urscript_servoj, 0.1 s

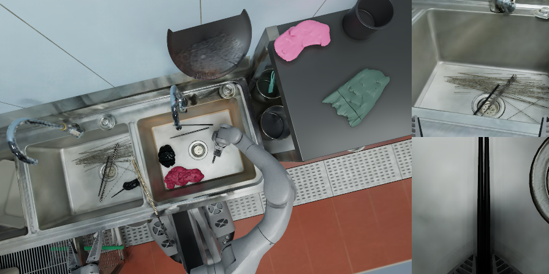R joints 68 -58 -151 -92 -3 26 49, 454 -362 15, -2 1 -100, 61 79 0, 13. L joints 114 16 -127 -167 -145 69 20, 253 342 327, 80 1 -60, 3 -100 1, 119. Camera 412 -264 1249, 8 -3 -100, -35 -94 0
servoj([1.1857, -1.0136, -2.6403, -1.6108, -0.0541, 0.4497, 0.8634]) # right
rq_move(228) # right
servoj([1.9983, 0.2816, -2.2244, -2.9113, -2.5230, 1.2038, 0.3532]) # left
rq_move(2) # left

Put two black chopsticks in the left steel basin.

servoj([1.1898, -1.0151, -2.6383, -1.6109, -0.0456, 0.4476, 0.8705]) # right
rq_move(234) # right
